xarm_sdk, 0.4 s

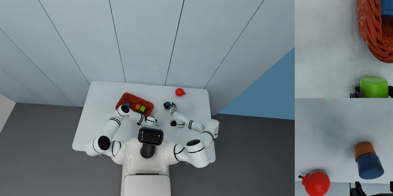R 463 -170 115, 72 14 -68, -15 99 4, 61. L 288 -51 39, 26 -13 -96, 87 -40 29, 61. Camera -123 7 1336, 46 1 -89, 6 -100 2
right.set_servo_cartesian([462.6, -169.8, 114.7, 177.0, 47.4, -173.6])
right.set_gripper_position(838)
left.set_servo_cartesian([287.9, -50.6, 38.9, 163.2, 0.7, 64.8])
left.set_gripper_position(829)

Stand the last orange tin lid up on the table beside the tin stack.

right.set_servo_cartesian([442.0, -171.4, 127.0, 165.9, 40.7, -191.1])
right.set_gripper_position(850)
left.set_servo_cartesian([286.7, -44.6, 86.9, 163.1, 0.1, 64.8])
left.set_gripper_position(850)
